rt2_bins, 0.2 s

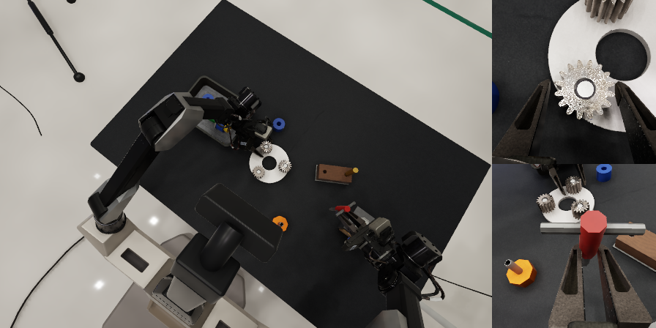R 376 -214 180, 30 89 -35, 92 -36 -12, 15. L 448 71 23, 6 -77 -64, -100 -8 -1, 54. Camera 208 -21 855, 18 13 -98, 59 -80 0

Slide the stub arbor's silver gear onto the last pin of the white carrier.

0 128 128 128 128 128 128 255 129 128 143 128 127 131 110
